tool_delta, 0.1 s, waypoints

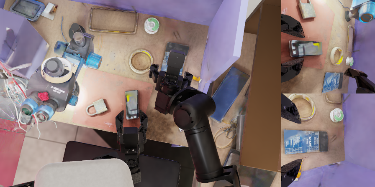R 112 1189 292, 15 82 55, 97 -1 -25, 92. L -34 1232 139, -2 57 82, 100 0 2, 57. Camera 1254, 0 99 17, 100 0 0

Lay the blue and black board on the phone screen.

R500500500501500501501 L506496477500500500501
